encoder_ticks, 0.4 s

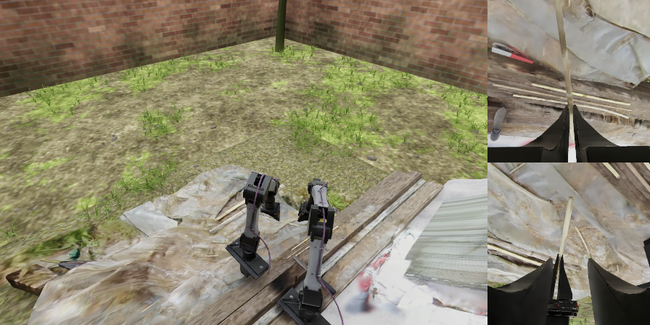R joints 37 131 117 -74 -5 92, 331 136 188, -3 9 -100, -81 -58 -3, 35. L joints 25 100 53 -43 7 -91, 279 251 118, 7 -10 -99, 89 45 2, 4. Camera -523 -376 1310, 52 59 -62, 75 -66 0
2471,3543,3380,1207,1988,3090,35,2333,3182,2656,1560,2125,1010,4

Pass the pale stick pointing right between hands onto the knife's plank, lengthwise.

2499,3579,3292,1310,1987,3181,35,2245,3196,2613,1632,2138,878,0
